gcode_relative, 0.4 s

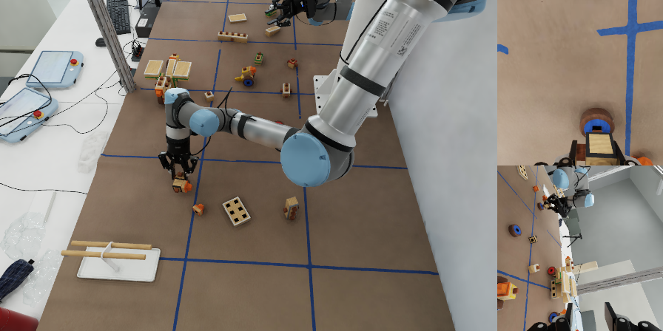R 353 -159 278, 85 51 -14, 26 -15 95, 45. L 658 519 59, 6 37 -93, -99 14 -1, 43. Camera 385 1124 1007, 2 -57 -82, -100 -4 0

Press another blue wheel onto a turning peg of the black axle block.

T1 G91 G1 X0.0 Y0.0 Z0.0 A0.0 B0.0 C0.0 S45.9
T2 G91 G1 X-0.2 Y-0.1 Z-3.9 A0.0 B0.4 C-1.6 S3.2
